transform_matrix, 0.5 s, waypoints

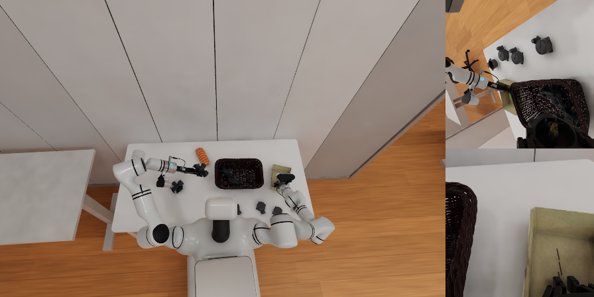R 387 -392 27, 61 -5 -79, -8 -100 0, 12. L 364 98 277, 6 -81 -59, 34 57 -75, 54. Camera -190 -2 1444, 51 -3 -86, -5 -100 0
right matrix: 0.785 -0.079 0.614 0.387 -0.061 -0.997 -0.050 -0.392 0.616 0.002 -0.788 0.027; gripper: 0.012
left matrix: -0.939 0.339 0.061 0.364 0.153 0.569 -0.808 0.098 -0.309 -0.749 -0.586 0.277; gripper: 0.054

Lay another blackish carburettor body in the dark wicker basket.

right matrix: 0.789 -0.022 0.614 0.364 -0.022 -1.000 -0.007 -0.376 0.614 -0.007 -0.789 0.107; gripper: 0.013
left matrix: -0.939 0.339 0.062 0.364 0.152 0.569 -0.808 0.097 -0.309 -0.749 -0.585 0.276; gripper: 0.013
